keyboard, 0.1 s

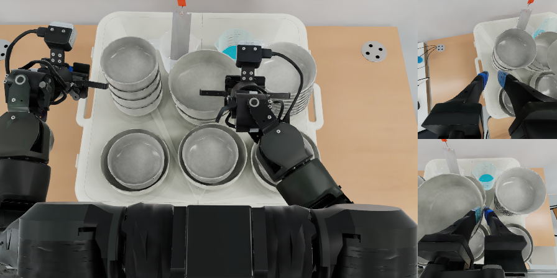R 72 806 495, -1 71 70, 100 3 -1, 4. L -245 775 498, 14 76 64, 98 -1 -19, 19. Camera 981, 1 91 42, 100 -1 0

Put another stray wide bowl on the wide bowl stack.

R> w1 x4 L> d2 f1 s1
